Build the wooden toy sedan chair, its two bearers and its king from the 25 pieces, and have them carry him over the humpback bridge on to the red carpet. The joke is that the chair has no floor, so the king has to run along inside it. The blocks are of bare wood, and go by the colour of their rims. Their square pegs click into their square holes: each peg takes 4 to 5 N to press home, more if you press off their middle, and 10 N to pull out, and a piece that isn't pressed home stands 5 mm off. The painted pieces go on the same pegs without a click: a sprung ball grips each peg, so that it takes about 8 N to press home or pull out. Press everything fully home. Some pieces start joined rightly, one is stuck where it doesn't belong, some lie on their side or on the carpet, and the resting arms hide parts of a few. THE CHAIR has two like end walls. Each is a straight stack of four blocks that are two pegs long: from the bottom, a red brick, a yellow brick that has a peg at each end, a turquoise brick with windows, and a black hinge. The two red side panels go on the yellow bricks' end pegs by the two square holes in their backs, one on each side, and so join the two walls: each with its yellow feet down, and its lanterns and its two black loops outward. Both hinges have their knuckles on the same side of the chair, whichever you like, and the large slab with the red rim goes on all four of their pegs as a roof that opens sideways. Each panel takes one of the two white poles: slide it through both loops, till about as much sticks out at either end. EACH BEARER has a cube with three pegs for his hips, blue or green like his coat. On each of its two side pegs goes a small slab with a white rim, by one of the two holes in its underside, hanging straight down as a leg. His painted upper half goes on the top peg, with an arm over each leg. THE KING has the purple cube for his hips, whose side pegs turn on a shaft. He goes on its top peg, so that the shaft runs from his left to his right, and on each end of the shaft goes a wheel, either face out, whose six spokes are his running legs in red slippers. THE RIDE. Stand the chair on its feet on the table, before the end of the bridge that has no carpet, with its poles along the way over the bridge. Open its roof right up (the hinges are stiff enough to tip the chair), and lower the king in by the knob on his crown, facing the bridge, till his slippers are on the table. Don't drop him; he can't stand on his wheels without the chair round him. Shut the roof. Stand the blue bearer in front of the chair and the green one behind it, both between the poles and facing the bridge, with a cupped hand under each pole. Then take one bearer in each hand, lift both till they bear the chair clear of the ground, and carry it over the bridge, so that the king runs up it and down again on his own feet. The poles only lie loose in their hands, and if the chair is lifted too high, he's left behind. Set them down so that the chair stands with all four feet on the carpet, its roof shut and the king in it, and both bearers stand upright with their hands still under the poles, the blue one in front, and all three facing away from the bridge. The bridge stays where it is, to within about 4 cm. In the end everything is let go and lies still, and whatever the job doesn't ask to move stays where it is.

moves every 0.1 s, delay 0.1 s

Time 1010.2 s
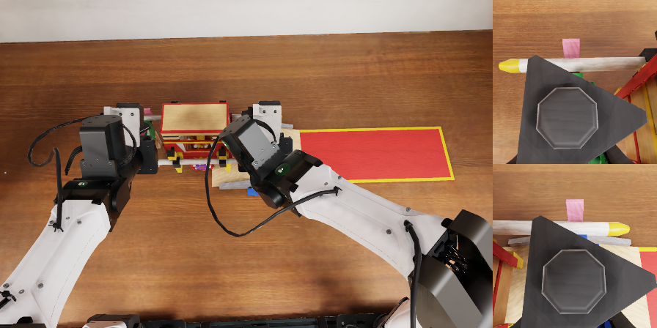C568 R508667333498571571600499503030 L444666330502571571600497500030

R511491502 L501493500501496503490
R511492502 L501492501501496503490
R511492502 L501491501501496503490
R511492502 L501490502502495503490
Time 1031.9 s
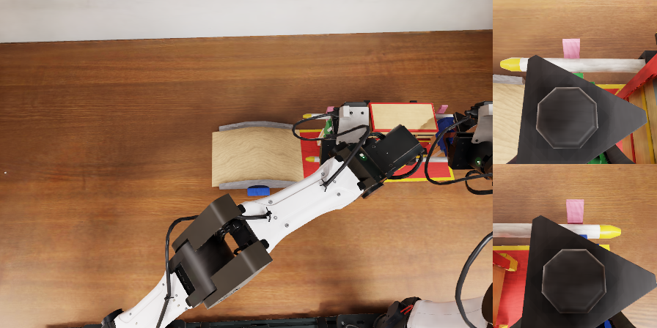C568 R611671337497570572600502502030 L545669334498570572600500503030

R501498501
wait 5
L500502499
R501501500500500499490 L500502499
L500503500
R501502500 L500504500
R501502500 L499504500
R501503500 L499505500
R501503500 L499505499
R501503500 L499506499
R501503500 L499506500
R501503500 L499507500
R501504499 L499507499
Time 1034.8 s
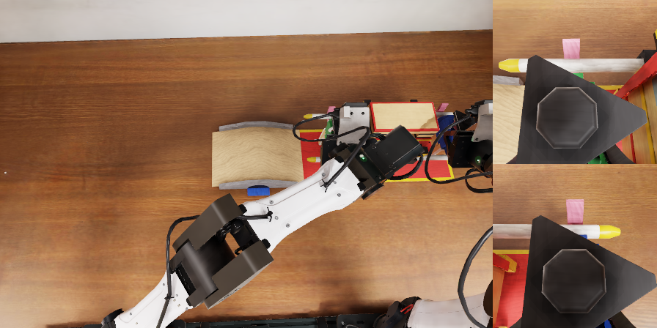C568 R612671338497569572600501503030 L546670335499569572600499503030

R498510496 L497513498
R498511495 L497514498
R498512495 L496514498
R498512494 L496515498
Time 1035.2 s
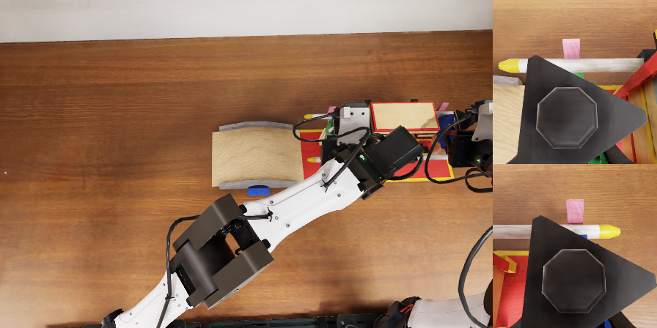C568 R612671339497568573600501503030 L546670335499569572600498503030

R497513494 L496515498
R497513494 L496514498
R497513493 L496513498
R497513493 L496513499
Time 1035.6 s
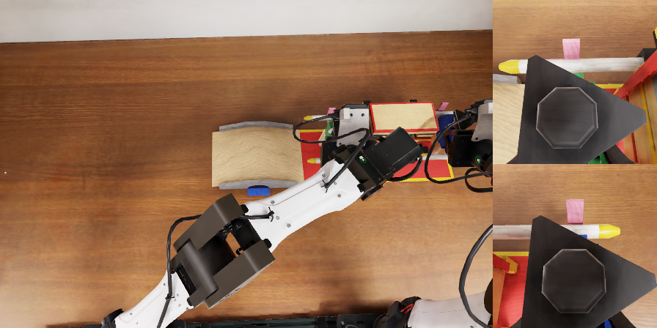C568 R612672339497568573600501503030 L546671334499569572600498503030

R497513493 L496513499
R497514493 L496513499
R497513492 L496512499
R496513492 L495512498
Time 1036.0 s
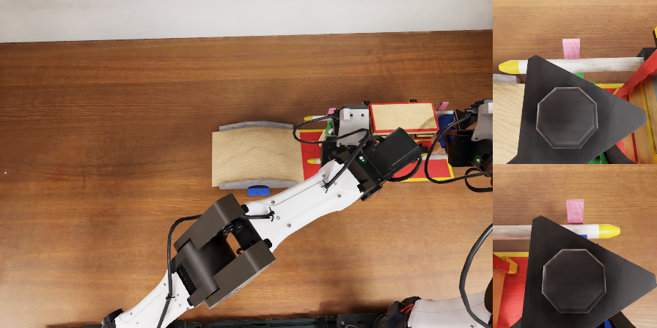C568 R612672339497568573600501503030 L547671334499569572600498503030

R496513492 L496510499
R497513492497501500490 L496508499
R497513492497501500490 L496507499
R497513492497501501490 L496507499
R497513492497501501490 L496508499
R497513492497501500490 L496508499
R497513492497501500490 L496508499
R497513492497501501490 L496508499
R497513492497501501490 L496508499
R497513492497501500490 L496507499
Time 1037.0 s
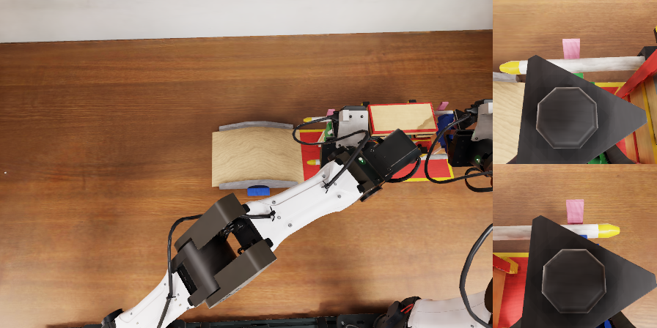C568 R612672339497568573600501503030 L546672334499569572600499503030

R497513492497501500490 L497507499
R497513492497501501490 L498505499
R497513492497501501490 L498505499
R497513492497501501490 L498505499
R497513492497501500490 L498505499
R496513492497501500490 L499505499
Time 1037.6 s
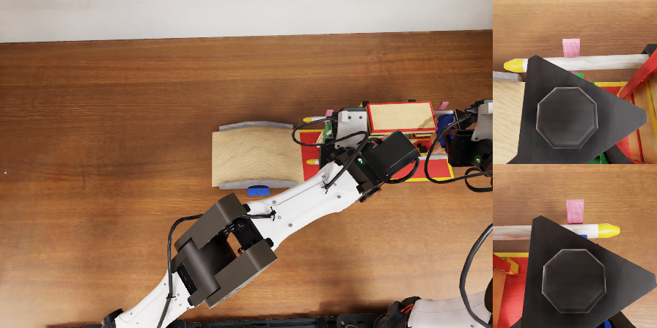C568 R612672339497568573600501503030 L546673334498569572600500503030

R497513492497501501490 L499505499
R497513492497501501490 L499504499
R497512492497501501490 L499504499
R497512492497501501490 L499504499
R497512492497501501490 L499504499
R496512492497501501490 L499506499
R496512492497501501490 L499507499
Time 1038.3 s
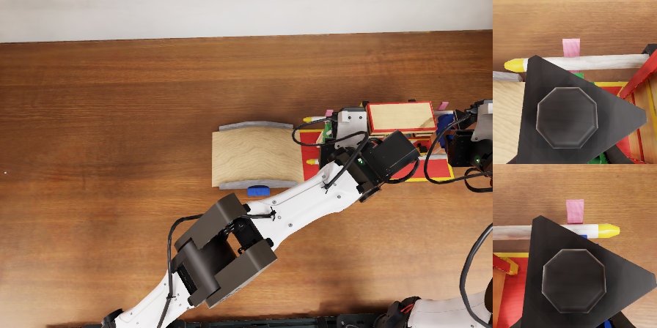C568 R612672339497568574600501503030 L546673334498569572600500503030

R497510493497500501490 L499508499
R497508494 L499508499
R497508494 L499507499
R497508494 L499507499
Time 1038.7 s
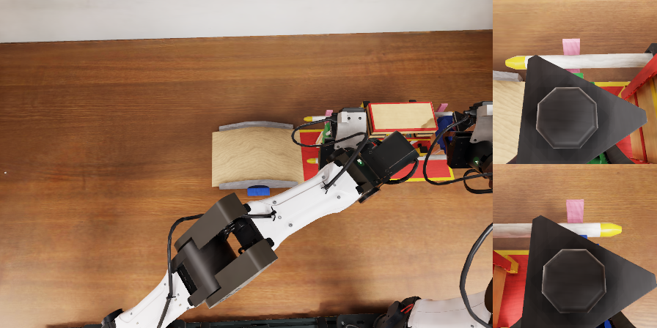C568 R612673339497568573600500503030 L546673334498569573600500503030

R497508494 L499507499
R497508494 L500507499
R497507495 L500507499
R497506497 L500507499
R497505497 L500507499
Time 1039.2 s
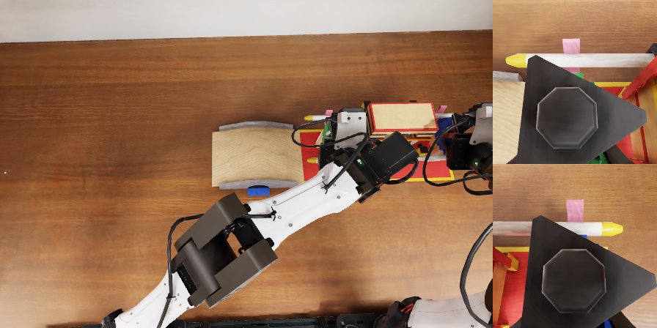C568 R612674338497569573600501503030 L546673334498569573600500503030

R497504497 L500507499
R497504498 L500507499
R498504498 L500506498
R498503498 L500506498
R498504498 L501506498
R498503498 L501506498
R498504498 L501506498
R498504498 L501506498
R498504498 L501506498
R498504498 L501506498
R498504498 L501506498
R498503498 L501506497
R498502499 L501505498
R499502499 L500505498
R499501499 L500505498
R499501499 L500505498
L500505498
R499501499 L500505498
R499501499 L501505498
R499501499 L501505498
L501505498
L501505498
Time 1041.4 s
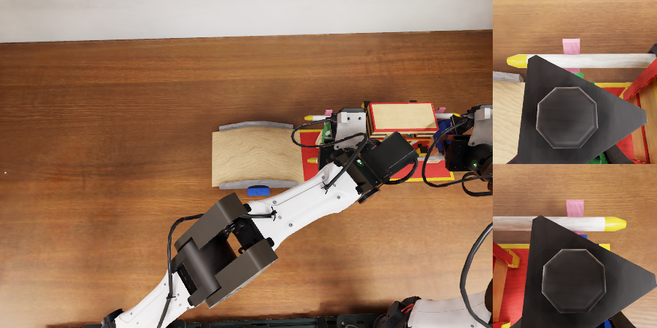C568 R612674337497569572600501503030 L545674335497568573600500503030

L500505498
L500504498
R499501500 L500502498
L501498498
L501498498
R500501501 L501498498
R500502501 L501498498
L501498499
L501498499
L501498499
L501498499
L501498498
L501498498
L501498498
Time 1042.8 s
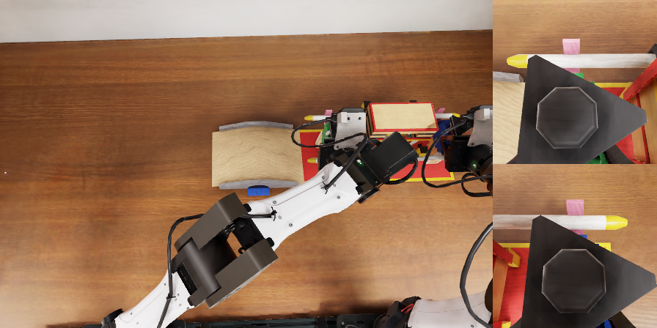C568 R612675337497569572600501503030 L545674335497568573600500503030

L501498499
L501498499
L501498499
L501498499
L501498498
L502498499
L502498499
L502498499
L502498499
L502498499
L502498499
L502497500
L502497500
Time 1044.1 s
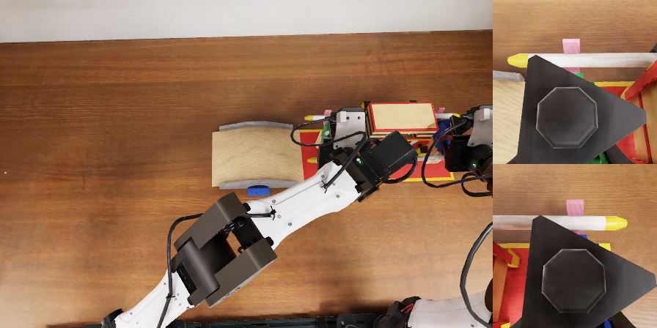C568 R612675337497569572600501503030 L545674335497569572600500503030

L502497500
L501497500
L500497500
L498497500
L496497501
L494498500
L494498499
L493497498
L492497498
L492497499
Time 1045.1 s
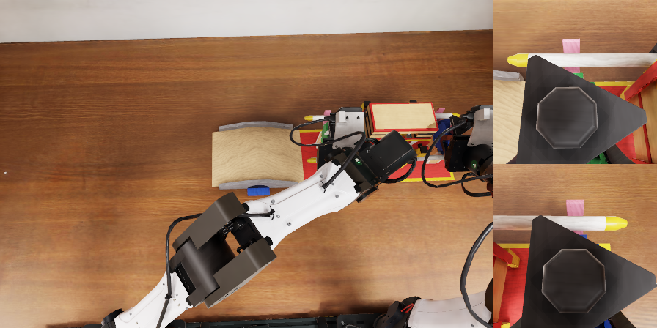C568 R612675338497569572600501503030 L545674335498569572600499503030

L491497499
L492497499
L492497499
L492497499
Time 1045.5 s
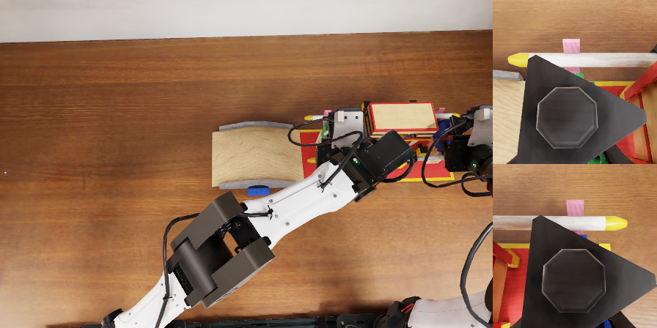C568 R612675338497569572600501503030 L545674335499570572600498503030

L492497499
L492497499
L492497499
L492497499
L493497500
L494497501
L495497502
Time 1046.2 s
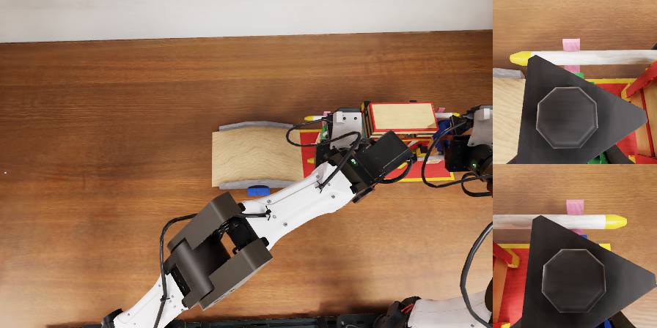C568 R612675338497569572600501503030 L544674334500570571600498502030

L496497502
L496497502
L496497502
L497497502
L497497502
L497497502
L497497502
L497497503
L497497503
L496497504
L494497506
L494497507
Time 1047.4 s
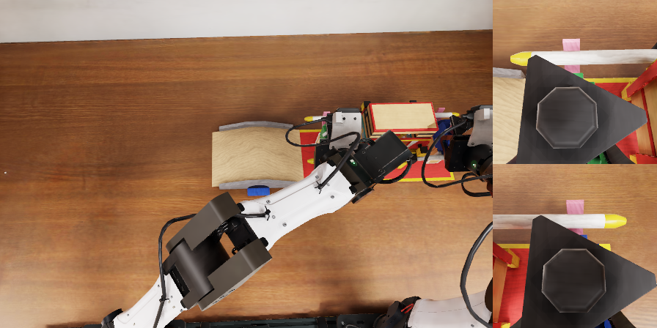C568 R612675338497569572600501503030 L544674334500570571600498501030

L493498507
L493498507
L492498507502498501490
L494498505502497500490
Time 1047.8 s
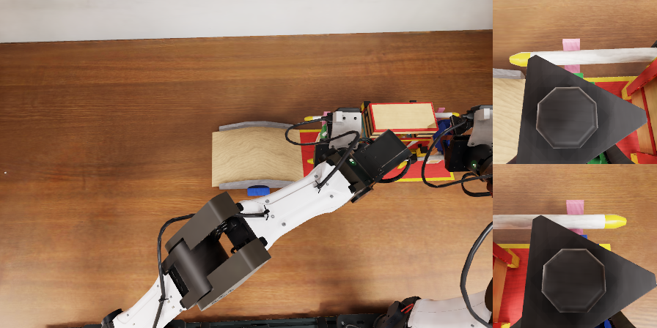C568 R612675338497569572600501503030 L544674334501571571600499500030

L496498503502497500490
L496498504502497500490
L496497504502497500490
L496498504502497500490
L496497504502497500490
L496497504502497500490
L497497504502497500490
L497497504502497500490
L497497504502497500490
L497497505502497500490
L497497505502497500490
L497497504502497500490
L497497504502497500490
L497497505502497500490
L497497504502497500490
L497497505502497500490
L496495506502497500490
L495494508502497500490
L494494509502497500490
L493494511502497500490
L493494511502497500490
L493494510502497500490
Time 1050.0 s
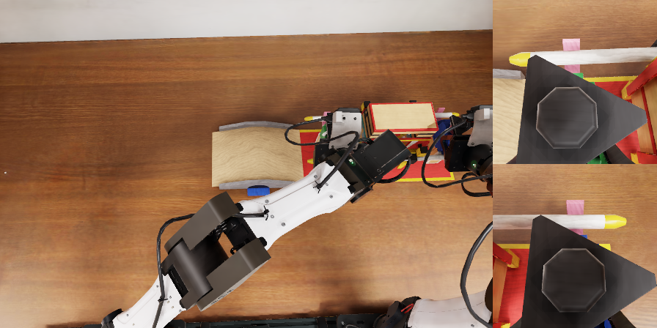C568 R612675338497569572600501503030 L544674334501571571600499500030

L495495508502497500490
L496497506502497500490
L496497506502497500490
L496497505502497500490
L497498504502497500490
L497498504502496500490
L497498504502496500490
L497498504502497500490
L497498505502497500490
L497498504502497500490
L497498504502497500490
L497498504502496500490
L497498504502496500490
L497498505502497500490
L497498505502497500490
L497498504502497500490
L497498504502496500490
L497498504502497500490
L497498505502497500490
L497498504502497500490
R500496500 L499494502501498500490
R500491500 L500490500501499500490
R500489500 L501488499500500500490
R501487501 L502486499
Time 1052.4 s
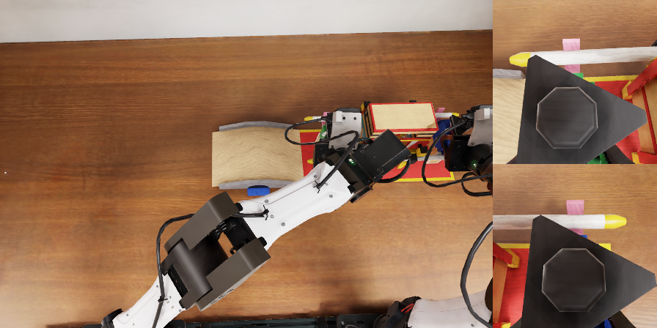C568 R612675338496569572600502503030 L543674334501571570600500499030

R501487502502500499540 L504486500501500498536
R501487502503500499540 L504486501502500498536
R501486503503500498540 L505486503503500497528
R501484505504499498511 L505483505505499497500
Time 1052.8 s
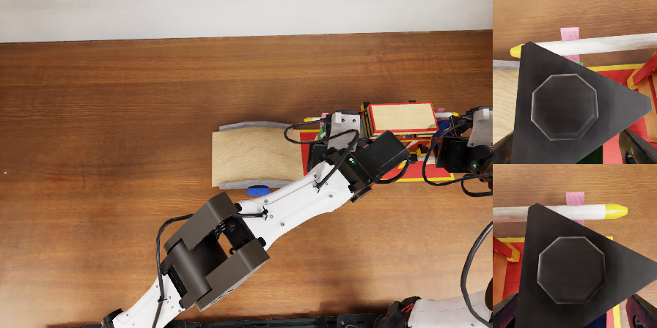C568 R612676336496572570600503503070 L543675332500574567600502498063

R501484505504499498505 L505483506505498497500
R501484505505499498500 L504482506505498497500
R501483505505499498500 L504482506505498497500
R501483505505499498500 L504481507506498497500
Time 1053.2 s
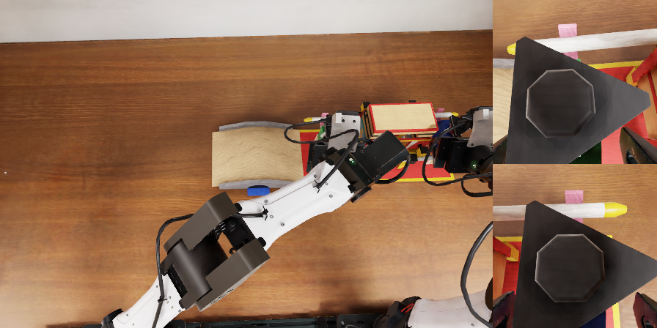C568 R612676336496572569600503502078 L543675332500575567600502497064

R501484505505499498500 L504481507506497497500
R501483505505499498500 L504481507506497497500
R501483505505499498500 L504481507506497496500
R501483505505499498500 L505481508506497496500
R501483505505499498500 L505481507506497496500
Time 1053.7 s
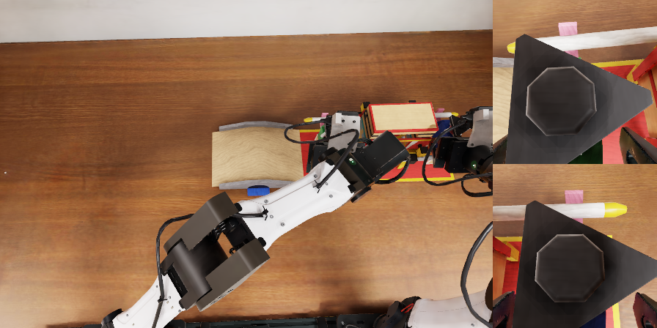C568 R612676336496572570600503502078 L543675331500575566600503497064

R501483505505499498500 L505481507506497496500
R500484505505499498500 L505481507506497496500
R500484505505499498500 L505481508506497496500
R500485505504499499500 L505481507506497496500
R500485504504499499500 L505481507506498496500
R500485504504499499500 L505481507506498497500
R500485504504499499500 L504481507506498497500
R500485504504499499500 L505481507506497496500
R500485504504499499500 L505481507506497496500
R500485504504499499500 L505481507506497496500
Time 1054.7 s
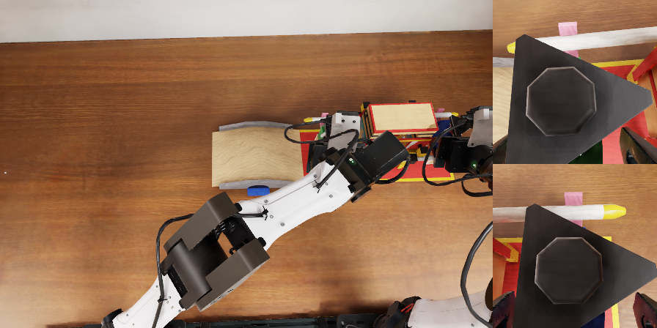C568 R612676337496571570600502502078 L543675331500575566600503497064

R500487504504499499500 L505481507506498497500
R500491504 L505481507506498497500
R501495503 L504482507506498496500
R501497502 L504482507506498496500
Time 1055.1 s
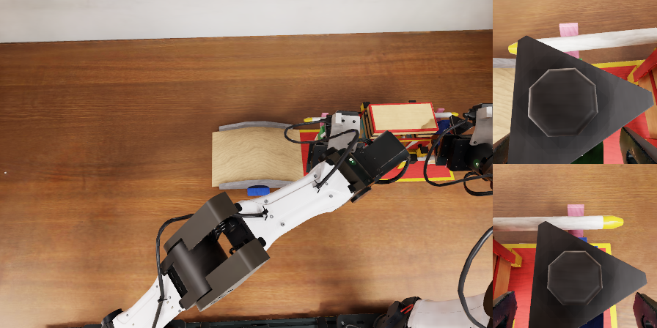C568 R612673337496570572600502503078 L543675332500575567600503497064

R501496502 L504482507505498497500
R501497502 L503483506505498497500
R501497502 L503483506505498497500
R501497502 L503483506505498497500
R501497502 L503483506505498497500
R501497502 L503483505505498497500
R501497502 L503483506505498497500
R501497502 L503483506505498497500
R501497502 L503483505505498497500
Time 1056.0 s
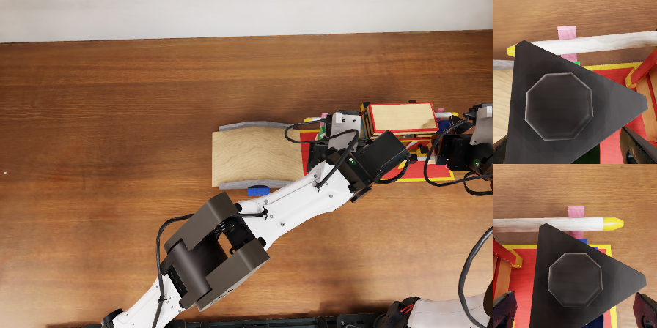C568 R612673337496569572600502504078 L543675332501574567600502497064

R501498501 L503483505505498497500
L503483506505498497500
L503483506505498497500
L503483506505498497500
L503484506505498497500
L503485505505498497500
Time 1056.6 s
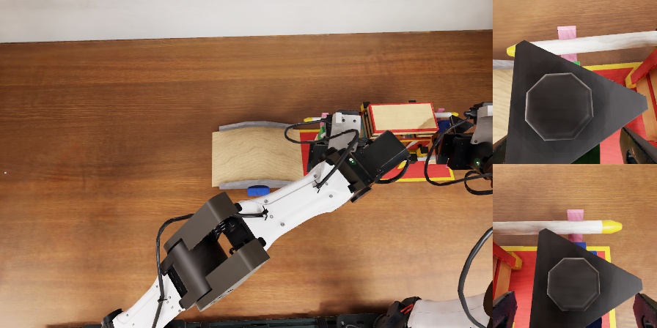C568 R612672338496569572600502504078 L543675332500574567600502497064

L504486505504498497500
L503487505504498497500
L504487505504498497500
L504487504504498497500
L504487504504498497500
L503487505504498497500
L503487505503499497500
L503487505503499497500
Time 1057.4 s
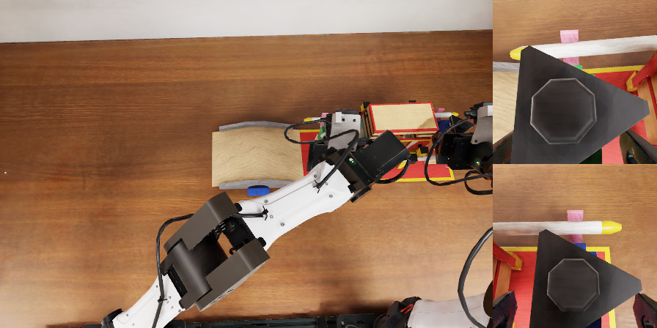C568 R612672338496569572600502504078 L543675332500573568600502498064

L504487504503499497500
L505487504503499497500
L504487504503499497500
L504487504503499497500
L505487504503499497500
L505487504503499497500
L505487504503499497500
L504487504503499497500
L504487504503499497500
L503489503503499498500
L503489503503499498500
L503489504503499498500
L503489504503499498500
L503489504503499498500
L503489504503499498500
L503490503503499498500
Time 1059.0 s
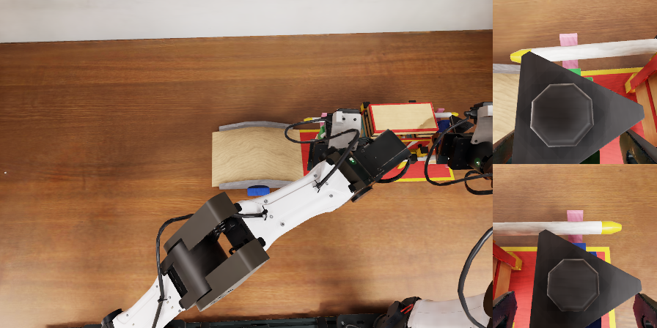C568 R612672338496569572600502504078 L543674333500573569600502498064

L502492503502499498500
L501494502
L501494502
L502495501
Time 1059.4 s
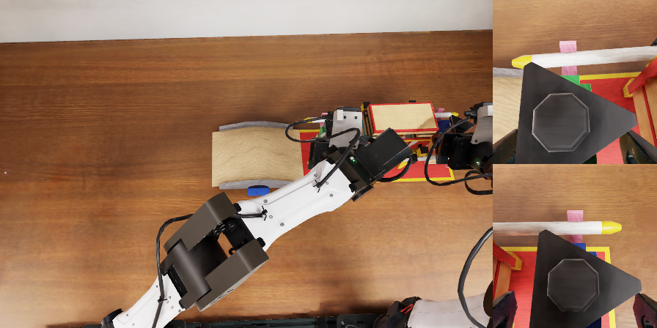C568 R612672338496569572600502504078 L543673333500572569600501499064

L501495501
L501495501
L501496501
L501496501
L501496501
L501496501
L501496501
L501496500
L501496500
L501496501
R500494497 L501490498
R500488494 L501484495
R500483491 L500479492
